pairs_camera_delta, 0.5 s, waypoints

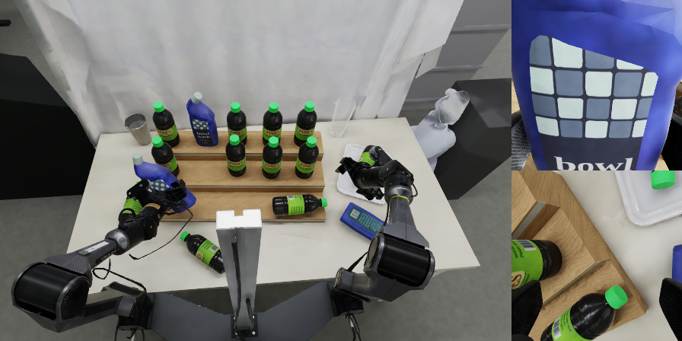R 300 28 922, -21 7 98, 71 70 10, 90. L -271 63 922, 7 -38 92, 83 -48 -26, 86. Camera 976, 0 -56 -83

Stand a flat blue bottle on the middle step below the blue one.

R: position x=+33 y=+40 z=+9 rotation rx=-9.4 ry=+6.7 rz=+21.3 grip=+7 | L: position x=+49 y=-88 z=-4 rotation rx=+20.6 ry=-11.9 rz=+13.4 grip=-29
